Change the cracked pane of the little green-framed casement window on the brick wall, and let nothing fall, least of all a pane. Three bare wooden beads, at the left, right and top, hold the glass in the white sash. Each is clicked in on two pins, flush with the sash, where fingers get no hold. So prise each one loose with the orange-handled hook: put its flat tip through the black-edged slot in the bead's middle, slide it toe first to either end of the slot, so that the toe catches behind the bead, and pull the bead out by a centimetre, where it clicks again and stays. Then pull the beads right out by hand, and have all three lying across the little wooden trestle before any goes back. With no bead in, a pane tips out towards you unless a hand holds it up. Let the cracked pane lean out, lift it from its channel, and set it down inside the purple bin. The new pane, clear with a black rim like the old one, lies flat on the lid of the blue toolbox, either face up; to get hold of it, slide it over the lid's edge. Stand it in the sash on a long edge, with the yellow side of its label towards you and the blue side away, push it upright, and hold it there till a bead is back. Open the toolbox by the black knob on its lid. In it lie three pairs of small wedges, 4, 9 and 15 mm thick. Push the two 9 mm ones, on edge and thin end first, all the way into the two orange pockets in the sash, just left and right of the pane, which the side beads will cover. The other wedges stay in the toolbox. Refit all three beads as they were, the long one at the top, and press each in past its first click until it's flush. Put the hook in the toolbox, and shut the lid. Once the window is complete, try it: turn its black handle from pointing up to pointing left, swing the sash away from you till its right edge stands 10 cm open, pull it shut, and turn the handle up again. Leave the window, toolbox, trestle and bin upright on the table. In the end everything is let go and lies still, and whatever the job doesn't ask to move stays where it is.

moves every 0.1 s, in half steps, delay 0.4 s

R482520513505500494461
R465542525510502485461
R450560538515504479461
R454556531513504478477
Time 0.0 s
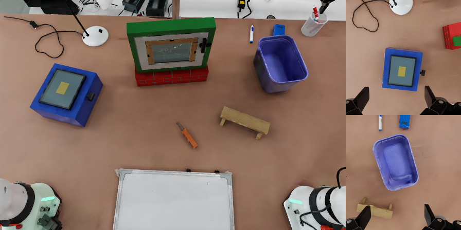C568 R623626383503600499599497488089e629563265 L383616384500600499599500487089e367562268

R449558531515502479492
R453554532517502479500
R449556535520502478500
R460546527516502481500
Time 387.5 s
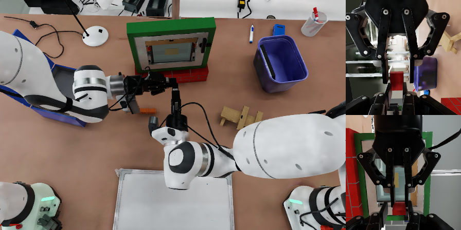C568 R501674349498500600500400500038e578582264 L502674353599501510499600500021e387577295

R504492497499500502462
R504490497499500502462
R504490497499500502463
R504496497497500501477 L503496499
R504496497497500501478 L503496499
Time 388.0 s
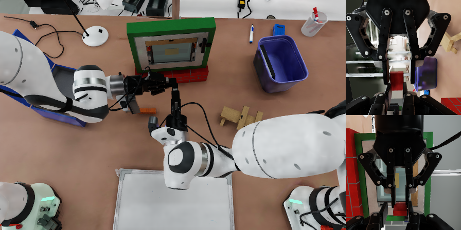C568 R501674349498500600500400500037e578582264 L502674353599501510499600500021e387577295

R504496497497500501478 L503496499
R504496497 L503496499
R504496497 L503498499
R504496497
R504498497
R504500497
R504500497
R504502497
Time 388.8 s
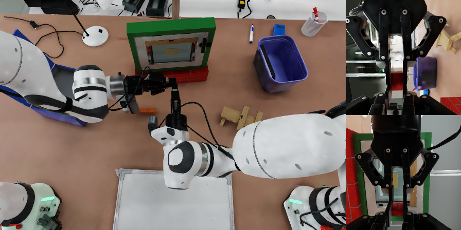C568 R500673349497500600500400500022e578582264 L501674353599501510499600500021e387577295

R504502497
hold
hold
hold
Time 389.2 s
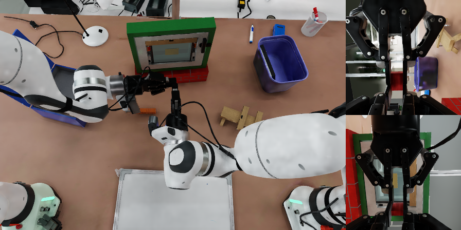C568 R501673348497501600500400501022e579581264 L502674353599501510499600500021e387577295

L499504502500500500517
L499504502500500500517
L499504502500500500517
L499504502500500500509
L499504502
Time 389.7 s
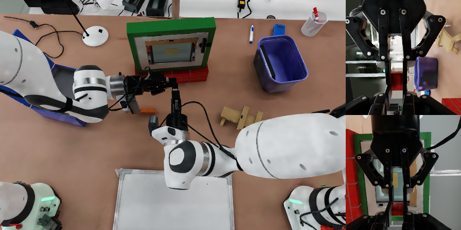C568 R501673348497501600500400501022e579581263 L502673353599501510499600500021e387577295

L499504502
L499504502
L499504502
hold
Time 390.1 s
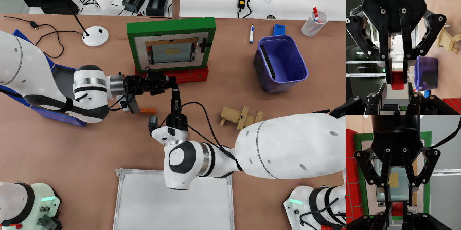C568 R501673348497501600500400501022e579581263 L502674353599501510499600500038e387577295

hold
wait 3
L471498499
L442498496
L424498491
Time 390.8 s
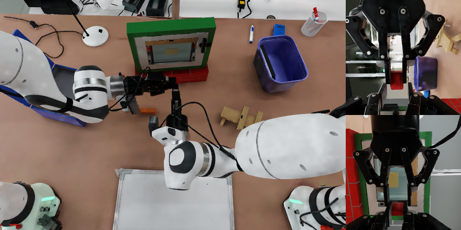C568 R501673348497501600500400501022e579581263 L502674353599501510499600500038e387577295

L413510468504510506500
L410518448507516513500
L422514441508518515500
R511500528 L447520431510522521500
R524498555502498501490 L469528424513528524500
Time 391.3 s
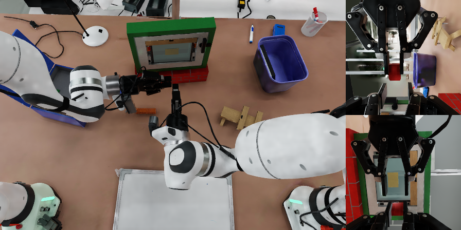C568 R501673348498501600500400501022e579581264 L494677354599501511499600500038e385577296

R529498563 L484528429513526524500
R536500576 L489536432515528528500
R539500580500494500490 L491542433516528530500
R533500568497492501490 L493538438515526528500
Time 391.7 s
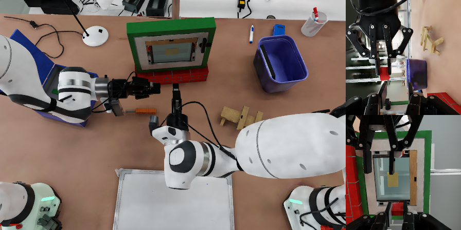C568 R502673350499501600501400501022e579581264 L486682348600508501492600503038e383576296

R538498568497492501490 L492538445517528529500
R543498566496492500490 L487538449519530529500
R539496557496492498490 L487534458518526527500
R541498561496492498490 L483538462522528529500
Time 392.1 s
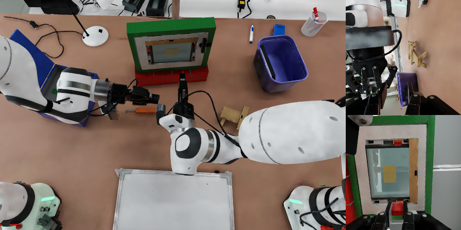C568 R509673362499499600501400499022e581581268 L485690340597520490481598511038e383576295

R541498565496492498490 L479546461522530531500
R529498550496494498490 L482534469518524527500
R516500548496494500490 L478536471520526528500
R501498543497494501490 L476540472523530529500
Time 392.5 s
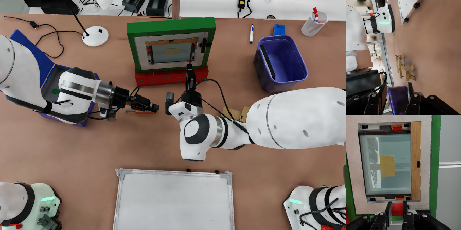C568 R516674372498499600501400499022e584580271 L484697333592532479472594521038e385576294

R487498545497494501490 L469546478528534534500
R481496551498494499490 L468546484530534535500
R480498541498494499490 L468542493530534535500
R479502532 L468538497530534533500
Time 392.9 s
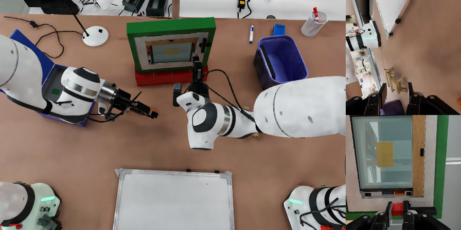C568 R522674380498500600501400500022e586579274 L481704329584546471465587535038e387576293

R479508519499494497490 L469534505533534532500
R478510513499494497490 L470530512533534532500
R479510512499494497490 L473524518536532531500
R479510512499494497490 L477518524537532529500
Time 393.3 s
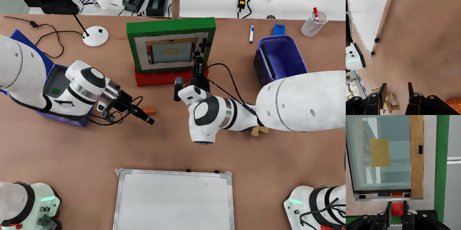C568 R522672384498500600502400500022e587579275 L476712327570563465461574554038e389576292

R483508512 L480512530538532528500
R488506510 L481506533538532528500
R493504505 L486498538539532526500
R496500503 L490492542539532524500
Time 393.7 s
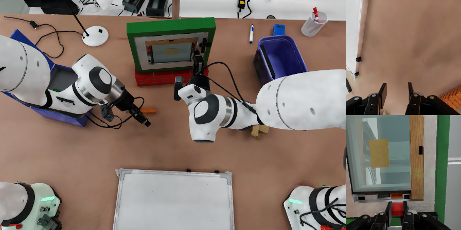C568 R521673385496501600502400501022e587580275 L471717328553577466463558573038e391576291

L497484543541532520500
R499496497 L502478546539532520500
R502496496 L505472543538530517500
R502496496 L508468542535526515500
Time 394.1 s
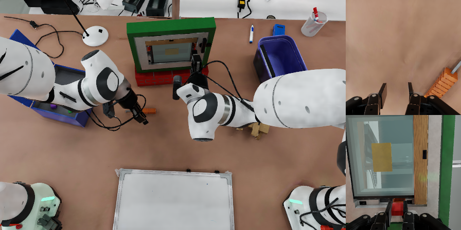C568 R519674386495501600501400501022e586581276 L469720333537589473472539588038e394576289

R502496496 L509466536532522512500
R502496496 L506470523523514507500
R502496496 L504470520520510505500
R502496496 L501472516517508506500
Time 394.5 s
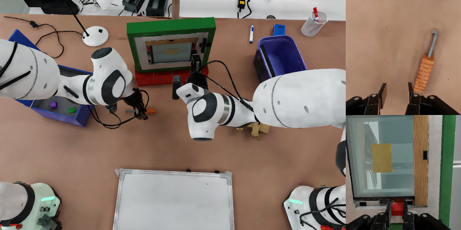C568 R519674387495501600501400501022e585581276 L469719340525595484486520597038e396576287

R502496496 L502470519517510506500
R502496496 L504468520519510507500
R504498497 L506466519520510505500
R504498497 L505468516518508504500
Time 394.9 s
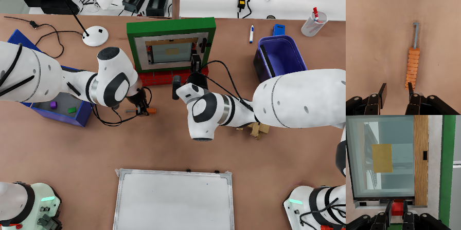C568 R519674386495501600501400501022e585581276 L470718343521597491494511599038e398576285

R504498497 L503470508513504502500
R504498497 L500474504508500502500
R504498497 L498474504506498501500
R504498497 L498474504506498501500
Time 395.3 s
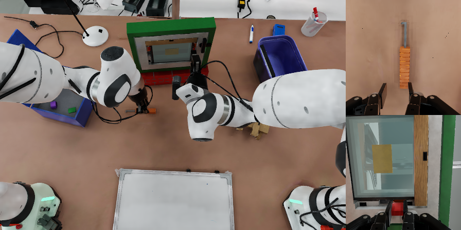C568 R519674386495501600501400501022e585581276 L471717346518598496500504600038e399576284

R504500497 L499474502
L501478498
L498484495
L495494493
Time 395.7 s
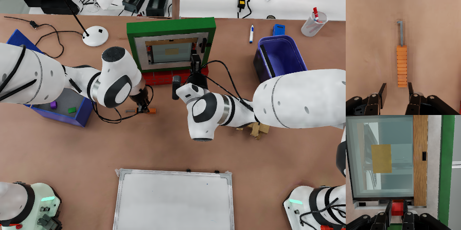C568 R519673386495501600501400501022e585581276 L471716347517598498501502600038e399575284

L492500494
L492504498
L496504500
hold
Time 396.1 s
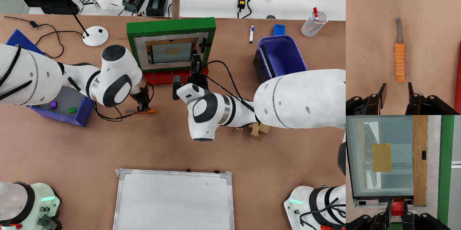C568 R519673386495501600501400501022e586581276 L472713347518598500500500600038e398574282

hold
hold
hold
hold
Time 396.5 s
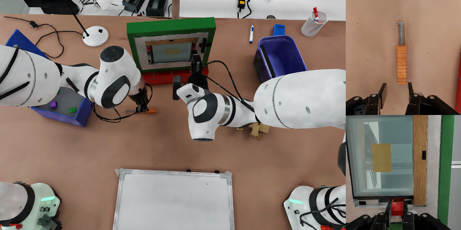C568 R519673386495501600501400501022e586581276 L470713346517599500500500600038e397574282

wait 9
R497502505500504500490
R495502511
R494502513
R492502516
R495506520
R496508518
R497510519
R496512516
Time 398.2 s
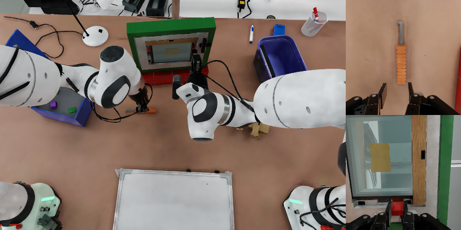C568 R519673386496501600501400501022e586581276 L471713346517598500500500600038e397574282

R497512514
R496514513
R496514513
R496512513
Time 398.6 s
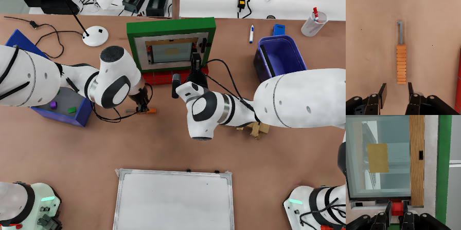C568 R519672387496500600501400500022e585581276 L471713346517598500500500600038e397574282

R496512512
R498508508
R501504503
hold
R502496496
R502496496
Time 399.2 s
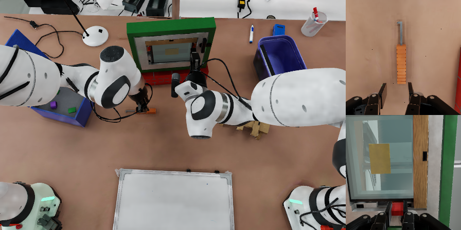C568 R519674389497501600501400501022e585582277 L471713346517598500500500600038e397574282

R502494496
R502492496
R502492496
R502492496
R502492496
R503492495
R503494495
R503494495
R503498495
R504500496
R504502496
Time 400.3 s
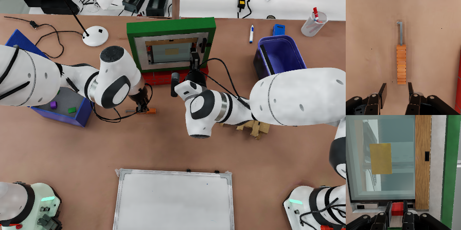C568 R519674389497501600501400501022e584582277 L471713346517598500500500600038e397574282

R504502496
R504500497
hold
hold
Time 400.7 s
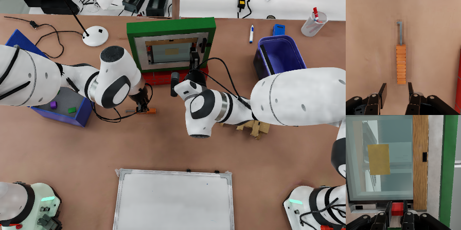C568 R518673389497501600501400501022e585582277 L471713346517598500500500600038e398574282

hold
R498502508
R496504516
R496504522
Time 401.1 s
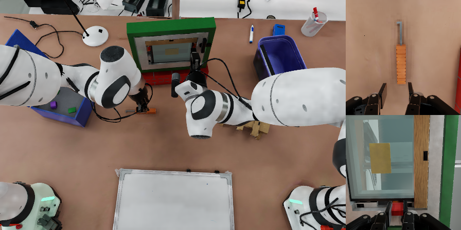C568 R519673388497501600500400501022e585582277 L471713346517598500500500600038e398574282

R493504528
R488504530
R485504530
R484506532
R483506534
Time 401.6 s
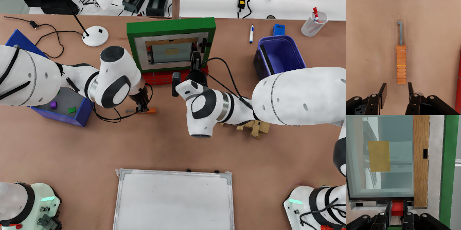C568 R520673390498501600501400501022e585582277 L471713346517599500500500600038e398574282

R482506536
R482506536
R482506536
R482506536
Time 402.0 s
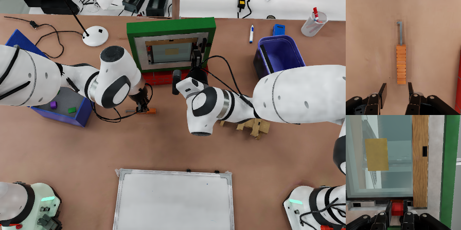C568 R520673391498502600501400502022e586582278 L471713346517599500500500600038e398574282

R482506536
R482506536
R482506536
R482506536
R482506536
R480508539
R476508544
R474510547
R470510552
R470510552
R470510552
R471510553
R471510553
R471510553
R471510553
R471510553
R471510553
R475510541
R477510529
R479508519
R481508506
R483508498
R485508490
R488506488
R492506489
R495504487
R497500483
R499498479
R500494478
R501492480
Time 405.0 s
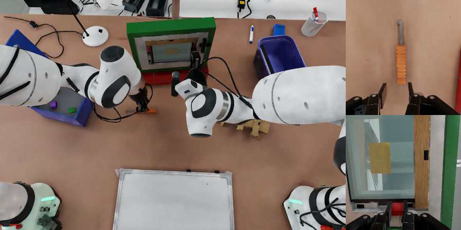C568 R519674389497503600501400503022e585582277 L471713346517599500500500600038e398574282

R500492487
R500492491
R501492494
R500492496
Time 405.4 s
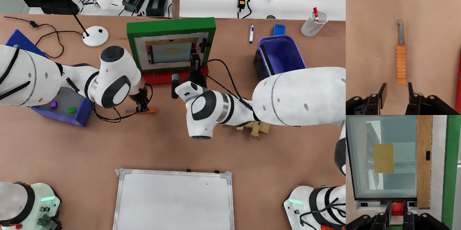C568 R519675387496503600501400503022e586581277 L471713346517599500500500600038e398574282

R500492496
R498494495
R497498496
R500500500
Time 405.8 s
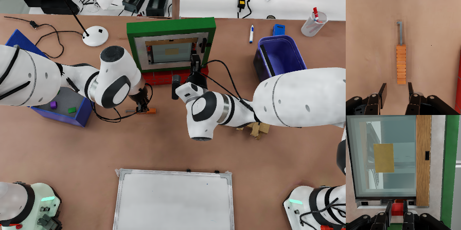C568 R519674387496503600500400503022e586581276 L471713346517599500500500600038e398574282

hold
R503502504
hold
hold
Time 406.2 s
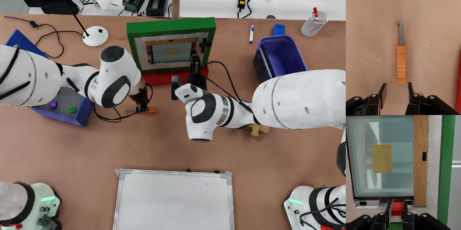C568 R519673385497501600500400501022e585581276 L471713346517599500500500600038e398574282

hold
R497502501
R495504506
R492504512
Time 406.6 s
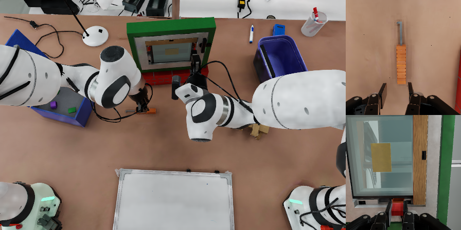C568 R519673386497501600500400501022e585581276 L471713346517599500500500600038e398574282

R492504512
R492504516
R490504520
R491504522
R489506526
R487508522
R486510520
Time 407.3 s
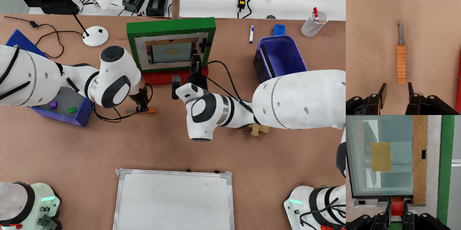C568 R520673386497500600501400501022e585581276 L471713346517599500500500600038e398574282

R485512517
R484512514
R484512514
R486510515
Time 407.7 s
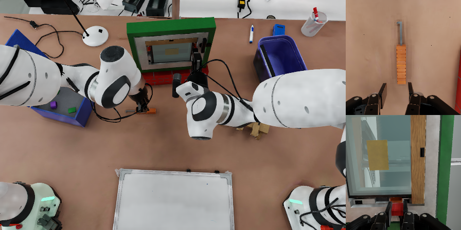C568 R520672388498500600501400500022e585581276 L471713346517599500500500600038e398574282

R491506513
R496504509
R498500504
hold
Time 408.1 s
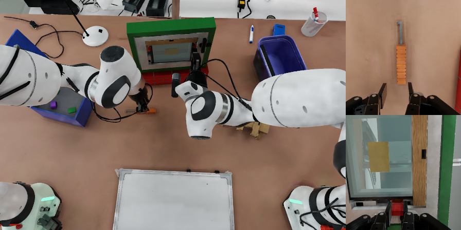C568 R519673388498501600501400501022e585582277 L471713346517599500500500600038e398574282

R499496497
R500496496
R500496496
R500496496
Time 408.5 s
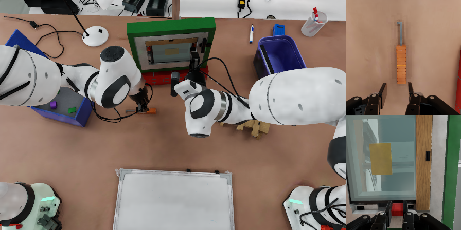C568 R519674390497501600501400501022e584583278 L471713346517599500500500600038e398574282

R499496502
R499496511
R500496518
R500498522
R498500521
R499500524
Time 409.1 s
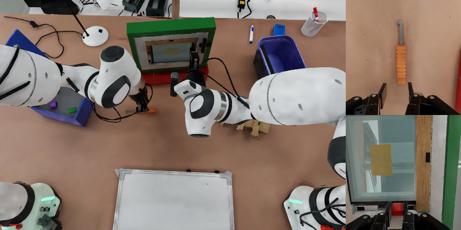C568 R518674390497501600501400501022e584583278 L471713346517599500500500600038e398574282

R498502530
R498502535
R498502535
R498502535
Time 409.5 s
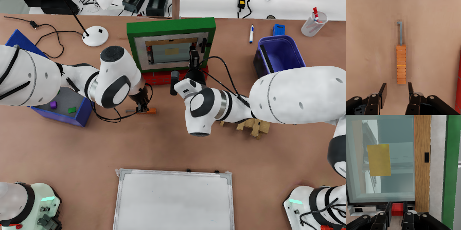C568 R518674391496501600501400501022e584583278 L471713346517599500500500600038e398574282

R498502535
R498502535
R498502535
R498502535
R498502535
R498502535
R499502529
R500502522
R501502516
R503502513
R506500510
R509502509
R511502510
R511500510
R511500510
R511502510
R511502510
R511502510
R511500510
R511502510
R511502510
R511500510
R511500510
R511502510
R511502510
R511500505
R511500501
R512500499
R512500495
R512500495
R512500495
R510500494
R509500496
R507498495
R505496494
R503494495
R503494495
R503494495
R502496496
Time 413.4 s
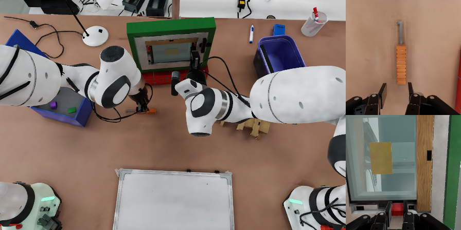C568 R519674391496501600501400501022e584583278 L471713346517599500500500600038e398574282

R501496498
hold
hold
hold
hold
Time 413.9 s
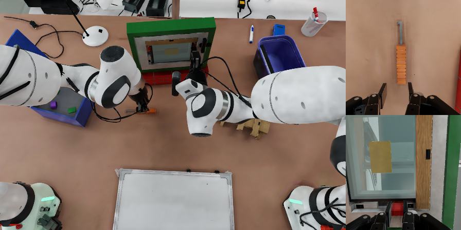C568 R519674390496501600501400501022e585582278 L471713346517599500500500600038e398574282

hold
R496502503
R496504504
R494504508
R494504513
R494504517
R493502519
R493504519
R495504520
R496506518
R496508518
R496508518
R496508518
